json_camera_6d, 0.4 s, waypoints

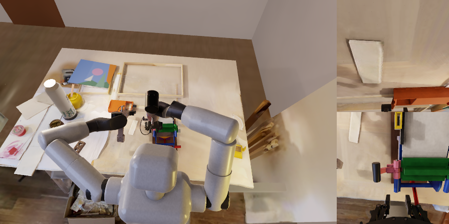R -74 94 1068, -2 53 85, 100 -1 3, 29. L -254 -5 1327, 6 -17 98, -99 -9 4, 30. Camera 1152, 3 -57 -82
{"right": {"position": [-0.074, 0.094, 1.068], "rotation": [-0.025, -0.847, 0.531, 0.999, -0.009, 0.033], "gripper": 0.029}, "left": {"position": [-0.254, -0.005, 1.327], "rotation": [-0.083, 0.981, 0.175, -0.995, -0.092, 0.041], "gripper": 0.030}}

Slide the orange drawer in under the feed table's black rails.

{"right": {"position": [-0.075, 0.094, 1.068], "rotation": [-0.026, -0.848, 0.530, 0.999, -0.009, 0.034], "gripper": 0.029}, "left": {"position": [-0.252, -0.012, 1.368], "rotation": [-0.077, 0.980, 0.184, -0.996, -0.085, 0.034], "gripper": 0.030}}
